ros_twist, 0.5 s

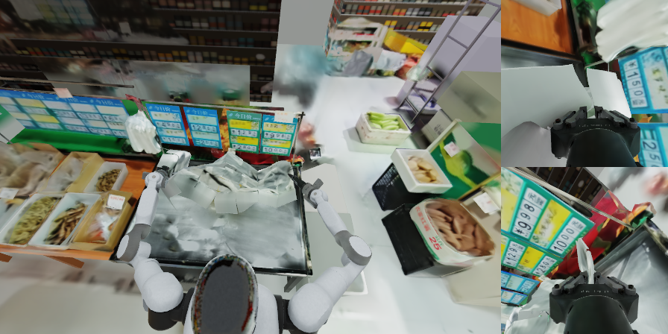R 791 -260 232, 80 46 -38, -4 -60 -80, 10. L 774 568 233, 77 21 -61, 64 -17 75, 15. Camera -54 -49 1323, 63 4 -77, 7 -100 1

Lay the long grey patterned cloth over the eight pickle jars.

right_twist: {linear: {x: 0.000, y: -0.001, z: -0.056}, angular: {x: 0.01, y: 0.00, z: 0.00}}
right_gripper: {position: 0.000}
left_twist: {linear: {x: -0.002, y: -0.002, z: -0.059}, angular: {x: 0.03, y: 0.03, z: 0.00}}
left_gripper: {position: 0.000}
